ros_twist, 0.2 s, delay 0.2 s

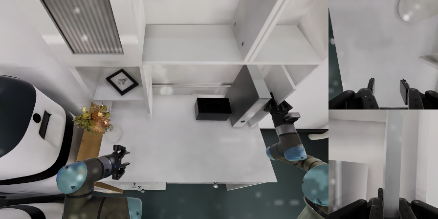R 792 -396 276, 100 1 8, 1 -100 3, 16. L 483 345 212, 40 -28 -87, 91 0 42, 45. Camera 303 175 951, 51 0 -86, 0 -100 0

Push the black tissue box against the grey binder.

right_twist: {linear: {x: -0.040, y: 0.001, z: -0.002}, angular: {x: 0.00, y: 0.00, z: 0.00}}
right_gripper: {position: 0.031}
left_twist: {linear: {x: 0.183, y: -0.172, z: -0.065}, angular: {x: -0.07, y: -0.03, z: -0.07}}
left_gripper: {position: 0.053}
